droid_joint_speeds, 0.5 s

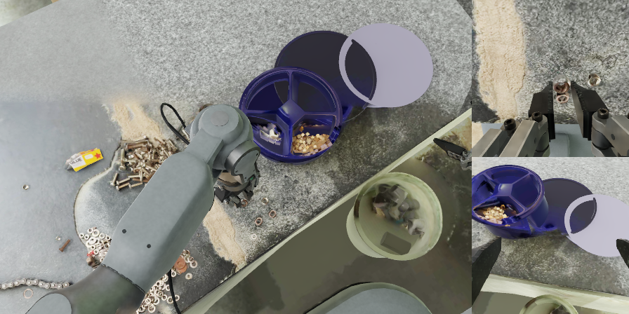R joints -115 79 73 135 18 -31 -41, 295 -331 245, 77 20 -60, 25 -97 0, 100. L joints 8 -67 51 -83 -154 20 -82, 379 33 51, -21 -5 -98, 20 -98 0, 16. Camera 217 141 1009, 25 -14 -96, -48 -88 0

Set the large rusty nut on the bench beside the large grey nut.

[0.00, 0.00, 0.00, 0.00, 0.00, 0.00, 0.00, 0.00, -0.06, -0.05, 0.20, 0.04, 0.00, 0.01, 0.15, 1.00]
